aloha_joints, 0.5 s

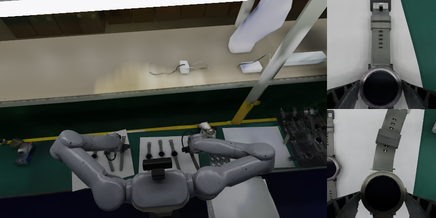R joints -4 -15 -30 -133 131 23 -58, 277 -214 101, 19 2 -98, 8 -100 0, 45. L joints 160 45 -109 -109 -139 8 26, 353 257 34, 21 -1 -98, -5 -100 0, 45. Camera -142 -18 1339, 52 -3 -85, -9 -100 -2
[2.796, 0.789, -1.904, -1.897, -2.424, 0.140, 0.449, 0.54, -0.063, -0.260, -0.528, -2.315, 2.282, 0.409, -1.011, 0.54]

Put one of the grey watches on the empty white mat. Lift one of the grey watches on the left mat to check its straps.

[2.808, 0.831, -1.879, -1.880, -2.448, 0.108, 0.415, 0.80, 0.140, 0.156, -0.343, -2.298, 2.367, 0.983, -0.960, 0.38]
